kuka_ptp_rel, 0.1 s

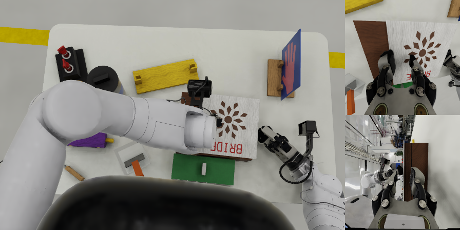R joints -83 -61 81 -43 42 -46 70, 356 -278 75, 66 75 0, 0 -1 -100, 35. L joints 0 -98 39 -78 -85 37 17, 376 -101 93, 34 -21 -92, -2 -98 21, 38. Camera 170 -9 1092, 20 2 -98, 8 -100 0

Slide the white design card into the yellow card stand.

R: GRIP(35.0)
L: PTP_REL {A1 0.05, A2 0.03, A3 0.03, A4 -0.05, A5 0.01, A6 -0.04, A7 0.00}
L: GRIP(37.6)
